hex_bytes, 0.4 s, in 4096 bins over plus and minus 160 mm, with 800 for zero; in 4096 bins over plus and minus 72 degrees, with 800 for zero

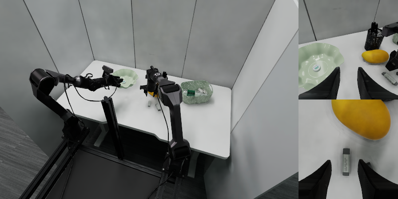R 7 867 844, -6 98 18, 99 7 -9, 39. L -188 746 863, 60 42 68, 76 -2 -65, 25. Camera 945, 0 74 68, 100 0 0

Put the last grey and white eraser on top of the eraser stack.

7C07FA8E77D27B780498B800800800800800800BBF
